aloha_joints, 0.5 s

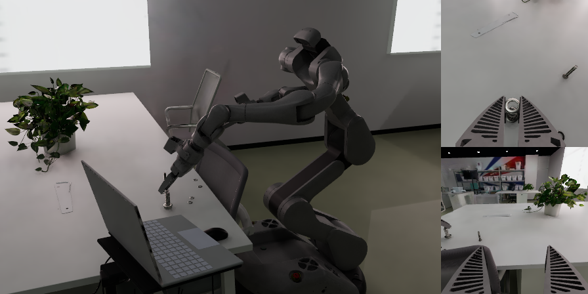R joints -127 4 8 -164 5 -16 5, 349 -266 183, 95 -3 -32, -3 -100 -1, 119. L joints -25 48 83 -83 -69 48 -14, 686 124 83, 42 -41 -81, -70 -71 -1, 28. Camera 1030 1682 829, -33 -88 -34, -94 35 0
[-0.444, 0.844, 1.449, -1.455, -1.200, 0.840, -0.249, 0.23, -2.214, 0.071, 0.134, -2.870, 0.095, -0.284, 0.081, 0.99]

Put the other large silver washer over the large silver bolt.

[-0.436, 0.887, 1.444, -1.504, -1.211, 0.838, -0.239, 0.20, -2.214, 0.071, 0.134, -2.870, 0.095, -0.284, 0.081, 0.99]
